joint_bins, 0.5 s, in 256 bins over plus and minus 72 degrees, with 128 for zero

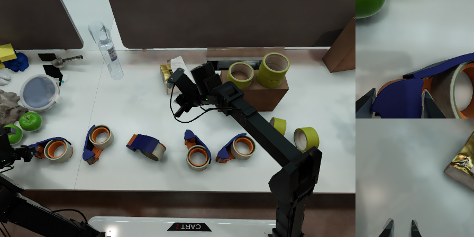R joints 32 117 108 -42 -15 -16, 435 26 191, 39 56 -73, 82 -58 -1, 15. L joints 60 114 80 -45 42 53, 302 588 56, 62 -22 -75, -4 -97 25, 40. Camera -2 5 852, 48 3 -88, 2 -100 -3

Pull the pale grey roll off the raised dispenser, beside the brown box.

128 128 128 128 128 128 44 110 114 137 110 106 83 0
